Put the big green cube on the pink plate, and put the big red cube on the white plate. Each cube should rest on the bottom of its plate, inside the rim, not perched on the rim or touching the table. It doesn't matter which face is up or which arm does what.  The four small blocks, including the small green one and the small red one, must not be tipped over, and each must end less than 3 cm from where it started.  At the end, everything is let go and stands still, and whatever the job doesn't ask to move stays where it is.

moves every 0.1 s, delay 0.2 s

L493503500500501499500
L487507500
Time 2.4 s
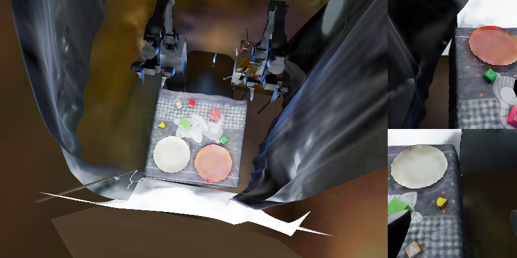C579 R448792355487565425402501518085 L572788334489562422401498513085

L469516500500503499500
L455523500501506499500
L443528499502509499500
L439530499502510500500
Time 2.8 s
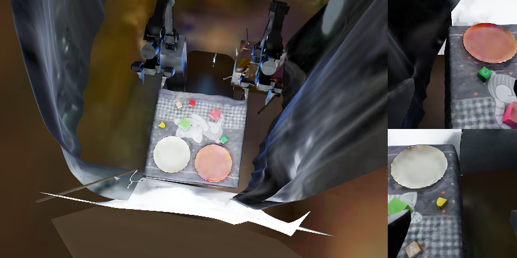C579 R448792355487565425402501518085 L564793334487562423401500517085

L436532499502512500500
L437534499503513499500
L438534498503513499500
L438534498502513499500
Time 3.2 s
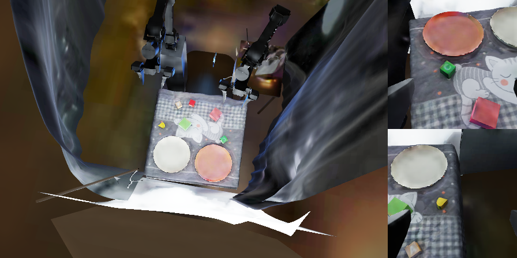C579 R448792355487565425402501518085 L536807334475566429406500534085

L438535497502513499500
L438536496502512499500
L440537495502511499500
L443538493501510499500
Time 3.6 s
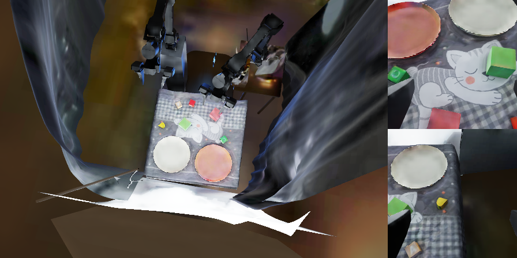C579 R448792355487565425402501518085 L511822333464569437413501550085

L454534492501507500500
L465531491500504500500
L479521492
L489515494
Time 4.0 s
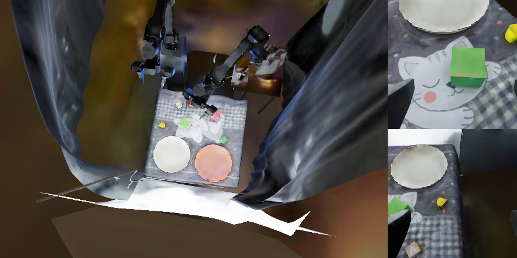C579 R448792355487565425402501518085 L494835331459570442419501558085

L495506496
L498501498
hold
hold
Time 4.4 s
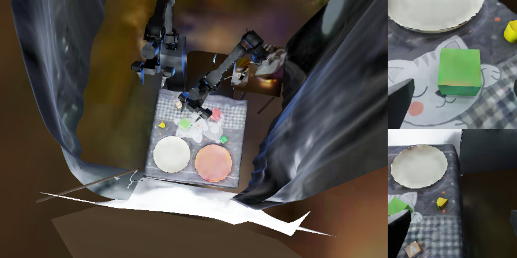C579 R449792355487565425402501518085 L489841329458570442420501559085

hold
L499503497
L497507495500501501500
L493516490499502502494
L490523487498503502494
L489525486498502501500
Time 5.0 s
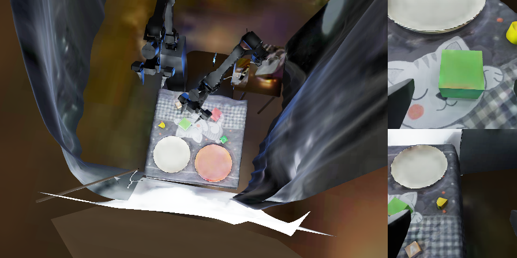C579 R449792355487565425402501518085 L488844327457569442420500560083

L490523488
L492518490
L493515492
L495509494
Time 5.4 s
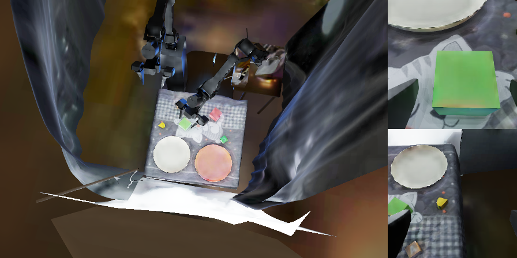C579 R449792355487565425402501518085 L485854322455568442421501561078

L497505496
L498503499500501500460
L500501499500501500460
L500499499500500501463
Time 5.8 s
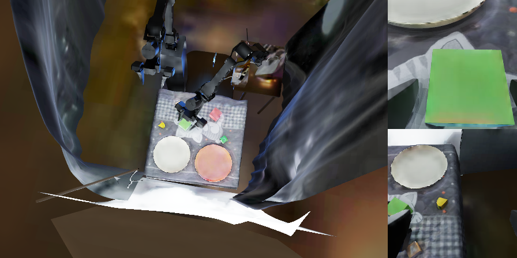C579 R449792355487565425402501518085 L483857321455568442421501561065

L500500499500500501482
L500500500500500500484
L500500500500500500484
L500500500500500500484
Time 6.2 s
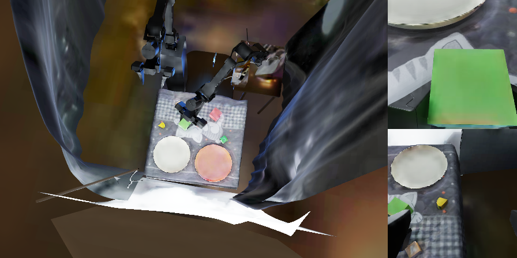C579 R449792355487565425402501518085 L484857321455568442421500562044

L500494500
L501489499
L504476493
L509467486
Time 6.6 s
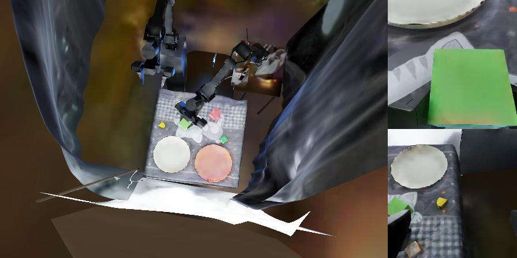C579 R449792355487565425402501518085 L484855321455568442421500562044

L521467470499497500490
L531472457499494500490
L538483449500491500490
L539492447500490500490
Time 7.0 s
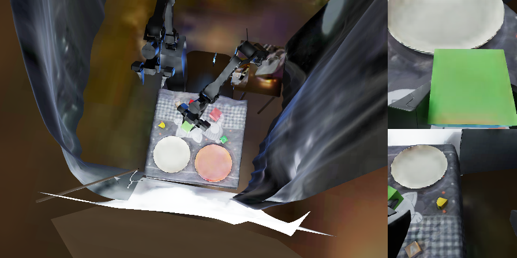C579 R449792355487565425402501518085 L489844312456568441420500560044

L541499446500489500490
L540502446500488500490
L539504447500489500490
L537507449500491500490
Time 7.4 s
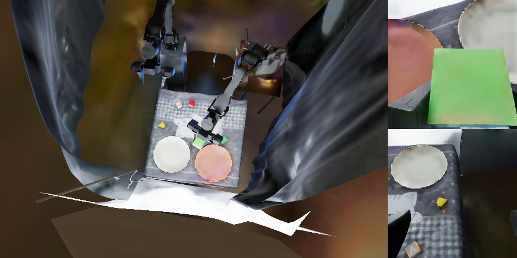C579 R449792355487565425402501518085 L505842290465568435412500547044

L531509458500494500490
L525510466500496500490
L515509479
L509507487
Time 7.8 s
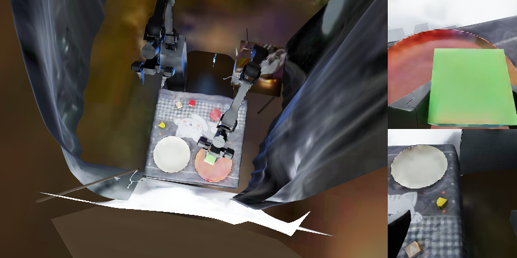C579 R449792355487565425402501518085 L519845271473568432407500537044

L504503495
hold
hold
hold
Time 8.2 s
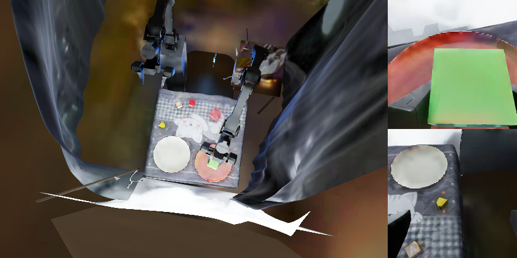C579 R449792355487565425402501518085 L522847267474568432407500536044

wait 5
L500506500
L500513500
L500518500
L500521500
L500516500
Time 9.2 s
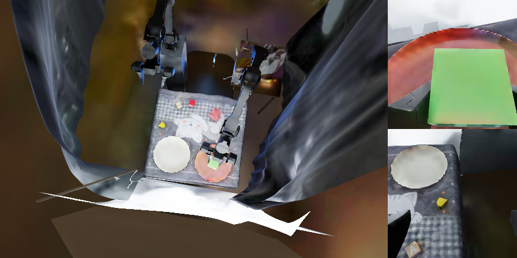C579 R449792355487565425402501518085 L522850267474568431407500536044

L500510500
L500504500500500500534
L500502500500500500534
L500501500500500500527
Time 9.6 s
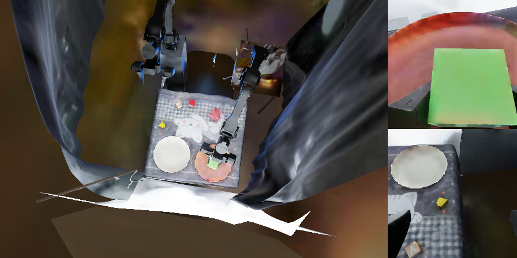C579 R449792355487565425402501518085 L522855267474568431407500536050

L500501501500500500506
hold
hold
hold
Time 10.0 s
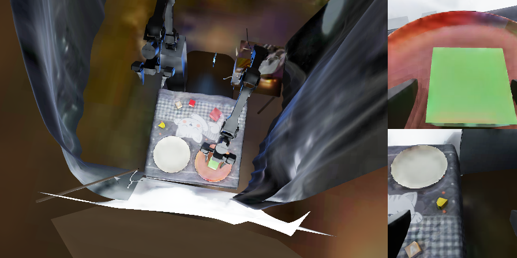C579 R449792355487565425402501518085 L522856267474568431407500536078

hold
R508504499500498500500 L502492504
R516508497500496500500 L503484508
R534518494501490500500 L509466519
R548526491502485500500 L513452528
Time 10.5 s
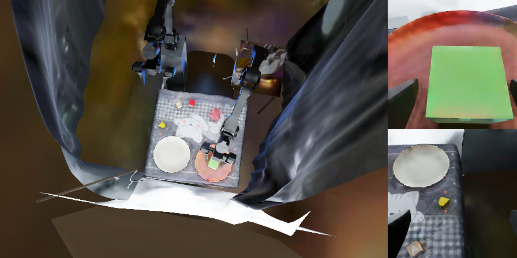C579 R452794355490565425401502515085 L523853269474568431407500536078

R561533489502478500500 L524448539500499500507
R565535488502473501500 L532451546500498500507
R566537488503469501500 L539457549499496500506
R566538488503467501500 L539458550499494501500
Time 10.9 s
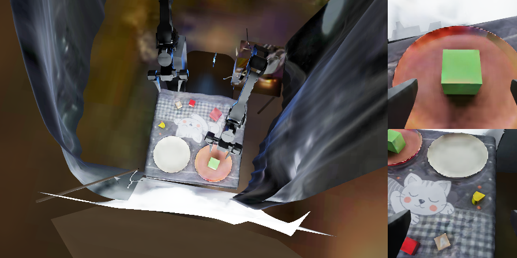C579 R471804351507567426400502493085 L529836280474568431406500535082

R565539488503468501500 L540458550498493501500
R565539487502468501500 L541457550498492501500
R563541487502471501500 L541459550498492500500
R561542486501474501500 L541459550498491500500
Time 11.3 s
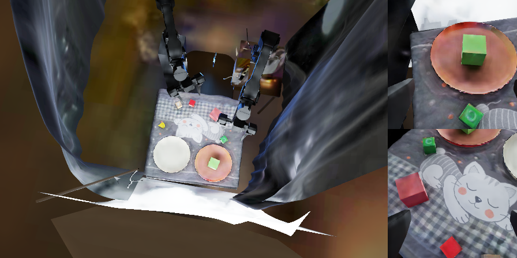C579 R497819347537570439413503450085 L545817300479566428404500528085

R550539487501481501500 L541460550498492501500
R539535487500487501500 L541461550498493501500
R523524490500494500500 L536466543499495500500
R513517493 L529471537499496500500
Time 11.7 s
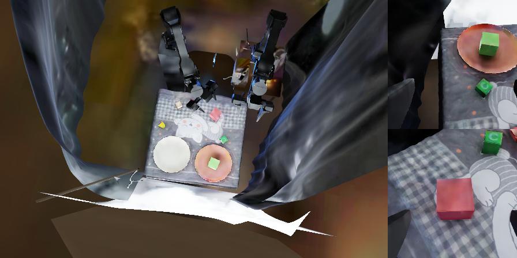C579 R521837341555572457435503424085 L564798322488563423401500516085

R504508497 L519481525
R502503499 L512487516
L505495507
L502497502
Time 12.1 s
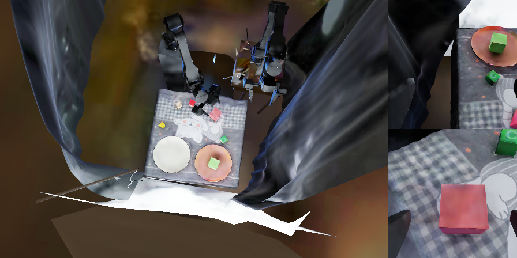C579 R524842339556571458437504423085 L572789333490562422401500512085

hold
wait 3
R500505497500501500494
R501509495499501500494
R505518492499501499500
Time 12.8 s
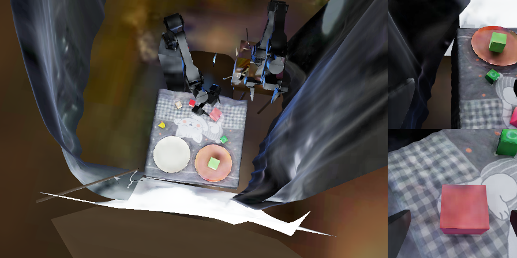C579 R524842339556571458437503423084 L573788333490562422401500512085

R508525489498502498500
R508523489498502498500
R508519492
R505511494
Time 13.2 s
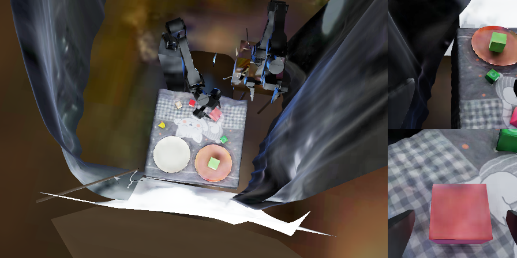C579 R526851336556569454434503425079 L573788333490562422401500512085

R504507497
R502502498500500500460
R501501499500500500460
R500501499500500500463
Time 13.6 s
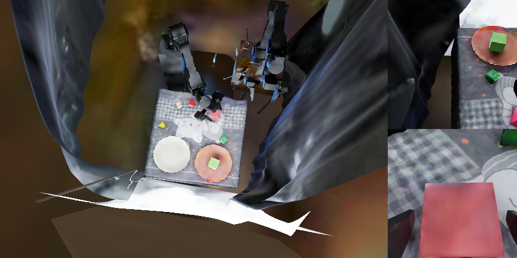C579 R528854334556569454435503424072 L573788333490562422401500512085

R500500500500500500483
R500499499500500500484
R500501500500500500484
R500500500500500500484
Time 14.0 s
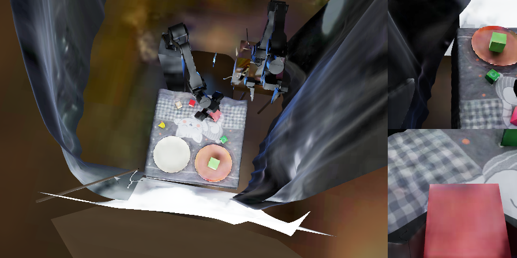C579 R528854334556569454435503424045 L573788333490562422401500512085

hold
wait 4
R499494499
R499488499
R492476492
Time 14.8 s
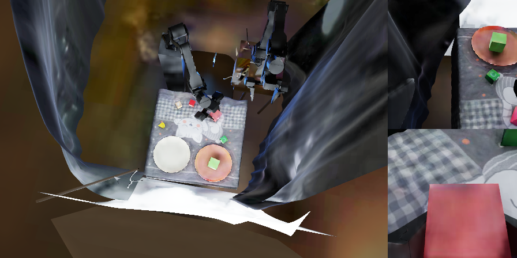C579 R528854334556569455435503424045 L573788333490562422401500512085

R486468486
R471469473500505500490
R460473464499510500490
R451483457500518500490
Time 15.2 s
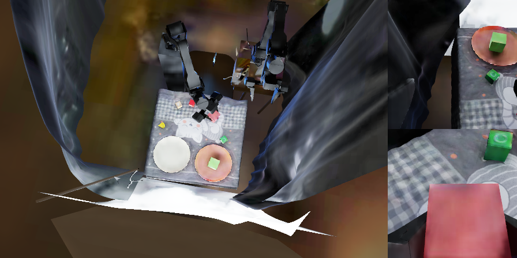C579 R523844328555570454433503426045 L573788333490562422401500512085

R449490455500523500490
R449497454500526500490
R448500454500527500490
R448501454500527500490
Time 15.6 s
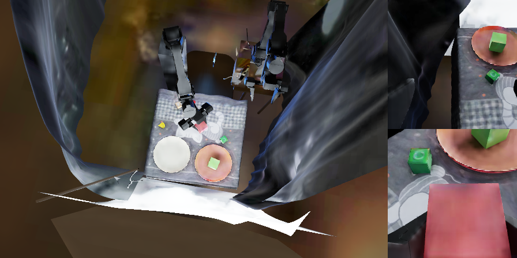C579 R503839311538570440415502448045 L573788333490562422401500512085

R448501454499528500490
R450503455499525500490
R451506457500521500490
R460507464500514500490
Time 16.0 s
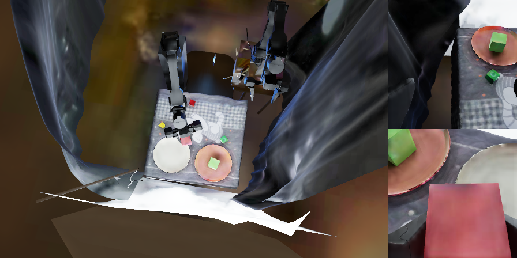C579 R482841292512570429401501484045 L573788333490562422401500512085

R467508471500509500490
R479508481500504500490
R487505489
R495502495
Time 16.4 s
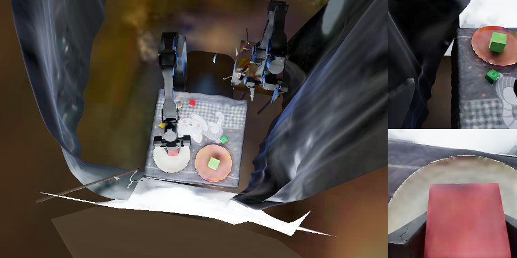C579 R468845280502570429400501498045 L573788333490562422401500512085

hold
hold
hold
hold
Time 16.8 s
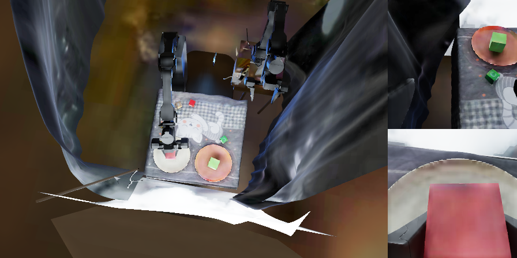C579 R467846279502570429400501498045 L573788333490562422401500512085

R501506500
R500511500
R500518501
R499521500
R500516500
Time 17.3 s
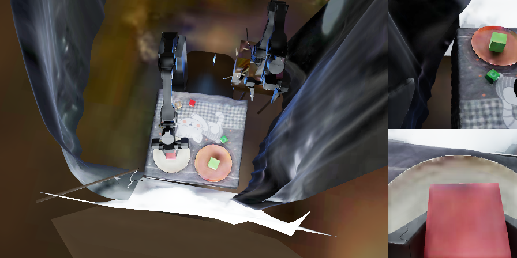C579 R467848279502570429400501498045 L573788333490562422401500512085

R500510500
R500504500500500500534
R500502500500500500534
R500502500500500500527
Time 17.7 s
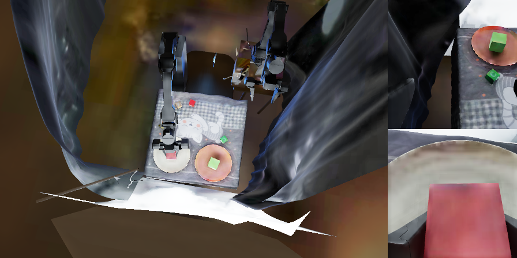C579 R467853279502570428400501498050 L573788333490562422401500512085

R500501500500500500506
hold
hold
hold
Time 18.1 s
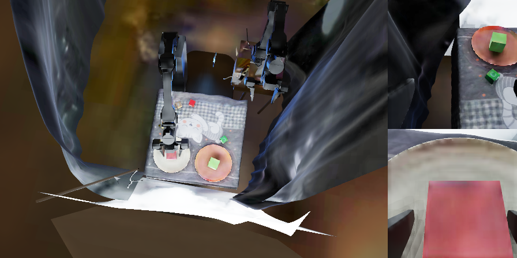C579 R467854280502570429400501498078 L573788333490562422401500512085

R500495503
R500490506
R499479513500500500508
R500471519500500500507
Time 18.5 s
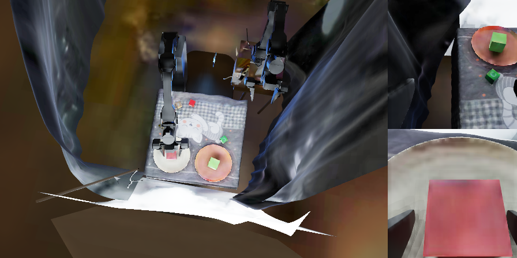C579 R467853281502570429400501498078 L573788333490562422401500512085

R500461530500500500505
R499456536
R500461535
R500469531
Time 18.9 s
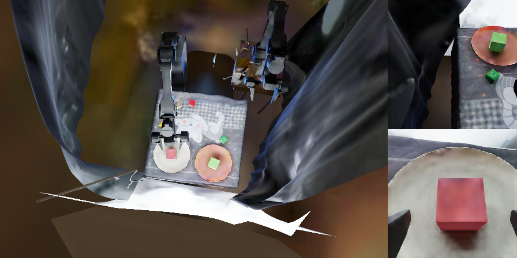C579 R467840289502570429400501498086 L573788333490562422401500512085

R499482522
R499488515
R500496507
R500498502
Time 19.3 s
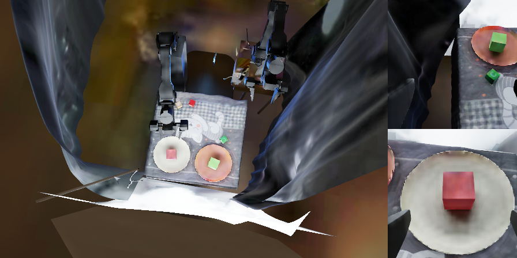C579 R467829299502570429400501498086 L573788333490562422401500512085

hold
hold
hold
hold
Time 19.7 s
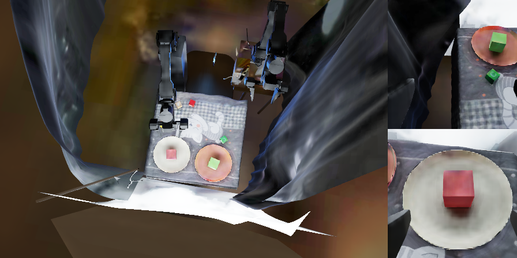C579 R467828300502570429400501498086 L573788333490562422401500512085

hold
hold
hold
hold
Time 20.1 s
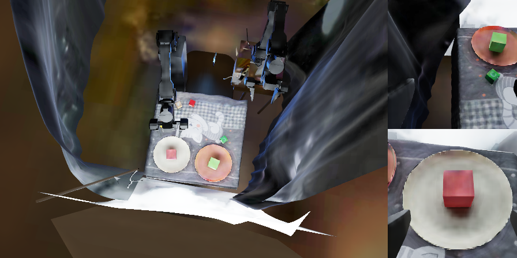C579 R467828300502570429400501498086 L573788333490562422401500512085

hold
hold
hold
hold
